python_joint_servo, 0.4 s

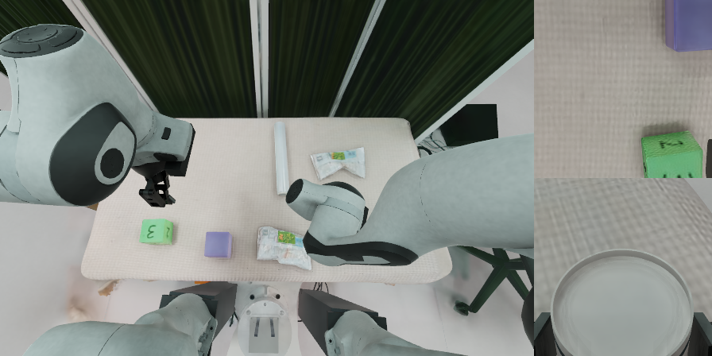R joints -12 16 33 -152 -52 112 128, 275 -271 52, -21 -76 -61, -96 27 0, 63. L joints 1 -40 0 -154 -1 112 44, 324 254 298, -4 -1 -100, -100 -4 4, 85. Camera 160 30 766, 38 3 -92, 9 -100 1
right.servo_j([-0.205, 0.284, 0.577, -2.657, -0.901, 1.960, 2.234])
right.gripper.move(0.063)
left.servo_j([0.015, -0.691, -0.007, -2.680, -0.013, 1.951, 0.769])
left.gripper.move(0.085)

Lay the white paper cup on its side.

right.servo_j([-0.342, -0.052, 0.551, -2.839, -0.745, 2.323, 1.901])
